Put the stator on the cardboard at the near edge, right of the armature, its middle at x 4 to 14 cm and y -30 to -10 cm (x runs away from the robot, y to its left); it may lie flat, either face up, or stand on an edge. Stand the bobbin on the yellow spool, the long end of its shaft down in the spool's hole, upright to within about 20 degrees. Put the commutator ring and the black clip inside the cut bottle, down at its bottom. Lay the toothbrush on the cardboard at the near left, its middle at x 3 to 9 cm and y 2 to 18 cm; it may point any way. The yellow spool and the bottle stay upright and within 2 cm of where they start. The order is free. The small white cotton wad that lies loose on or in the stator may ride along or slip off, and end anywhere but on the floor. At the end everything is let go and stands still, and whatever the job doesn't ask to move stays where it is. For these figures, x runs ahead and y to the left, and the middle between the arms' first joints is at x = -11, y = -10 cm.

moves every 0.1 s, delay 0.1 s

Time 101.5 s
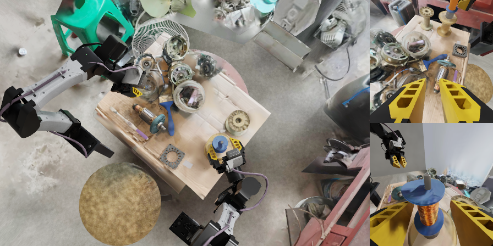C578 R532791294464508593593499537064 L464789340566570473470492405022

R506499485 L476498537513504513500
R505498483 L477499535512503512500
R504492477501501498500 L482499530511503510500
R504489474502502498500 L485500523509503508500
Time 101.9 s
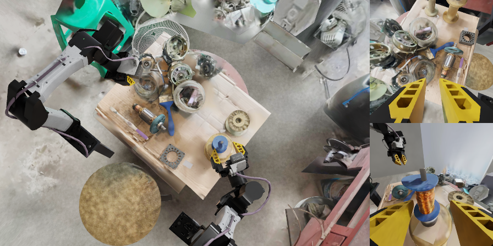C578 R535792290466509594594503534064 L458788349556580478469496405022

R505487474503503497500 L487500519507502507500
R503489478502502497500 L488500516505502506500
R500494486 L492500512504501504500
R499493489502501497500 L494500510503501503500
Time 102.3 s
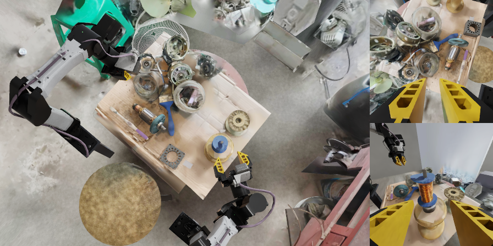C578 R538790282471508595596502529064 L455788354550585481468498405022

R500494490502502497500 L494500508502501503500
R501494489501503498500 L495499508502500503500
R501494490501503498500 L495500507502500502500
R501494491501503498500 L495499507
